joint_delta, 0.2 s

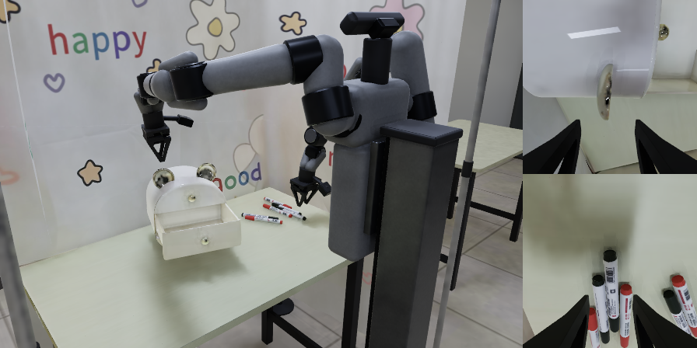R joints -74 31 -113 -69 -54 -25 -15, 400 -218 70, 12 2 -99, -7 100 1, 35. L joints -70 48 -59 -75 -3 -3 -82, 526 258 310, -3 -9 -100, -95 30 0, 43. Camera -587 808 694, 72 -61 -34, -64 -76 0

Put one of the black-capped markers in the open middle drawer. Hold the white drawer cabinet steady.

R505495494507480501511501 L491501486503507497510501
